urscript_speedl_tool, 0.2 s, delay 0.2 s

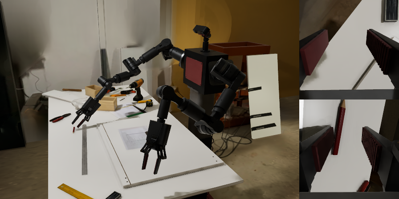R -522 805 1695, -63 70 -33, -62 -71 -32, 40. L 1 704 1007, -23 91 -36, -84 0 54, 54. Camera 851, 0 34 94, 100 0 0

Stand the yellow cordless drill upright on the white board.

speedl(in_tool([-0.184, -0.023, -0.223, 0.47, -0.67, 0.16]), a=5) # right
rq_move(0) # right
speedl(in_tool([0.000, 0.000, 0.000, 0.00, 0.00, 0.00]), a=5) # left
rq_move(87) # left
